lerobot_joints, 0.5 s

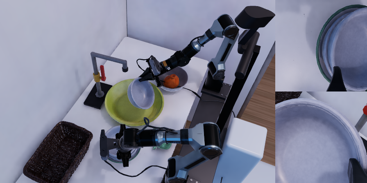R joints 36 84 -34 -8 -21 -9, 318 -59 186, 70 57 -43, 70 -68 23, 7. L joints 19 65 -48 -19 63 -6, 235 323 189, 34 -19 -92, 48 -80 34, 50. Camera -46 754 1186, 27 -57 -78, -90 -43 0
{"right_j1.pos": 35.8, "right_j2.pos": 83.7, "right_j3.pos": -33.6, "right_j4.pos": -8.3, "right_j5.pos": -21.3, "right_j6.pos": -9.0, "right_grip.pos": 7, "left_j1.pos": 19.2, "left_j2.pos": 64.9, "left_j3.pos": -47.7, "left_j4.pos": -19.1, "left_j5.pos": 62.6, "left_j6.pos": -5.8, "left_grip.pos": 50}

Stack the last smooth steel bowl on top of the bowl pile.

{"right_j1.pos": 37.9, "right_j2.pos": 84.0, "right_j3.pos": -40.7, "right_j4.pos": -10.8, "right_j5.pos": -2.9, "right_j6.pos": 13.8, "right_grip.pos": 0, "left_j1.pos": 3.8, "left_j2.pos": 65.2, "left_j3.pos": -50.7, "left_j4.pos": -15.4, "left_j5.pos": 63.4, "left_j6.pos": -16.1, "left_grip.pos": 50}
